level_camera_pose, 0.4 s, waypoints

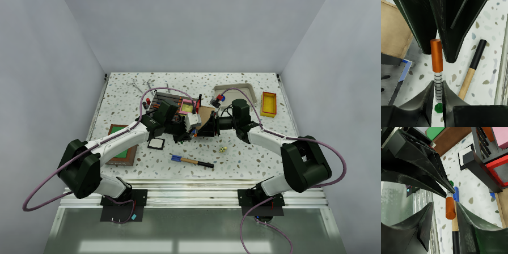R 42 700 365, -98 20 5, 17 64 75, 33. L -3 729 354, 76 64 11, 20 -6 -98, 10. Camera 860, 0 87 49, 100 0 0
R511675341402520505517564575033 L499682339576564511520494402010

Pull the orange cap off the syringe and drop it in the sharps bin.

R511678342403522508521566572034 L499682339576564511520494402000
